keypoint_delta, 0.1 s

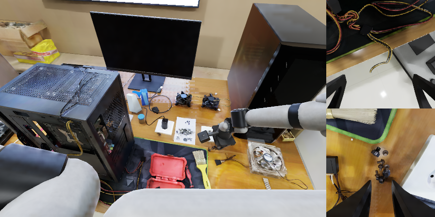R 257 654 396, 1 100 -2, -15 2 99, 27. L -340 587 121, 29 86 41, 82 0 -58, 89. Base. Camera 678, 0 72 70, 100 0 0

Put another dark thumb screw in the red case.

R502507498503500495502501504 L500500500504500497496500503
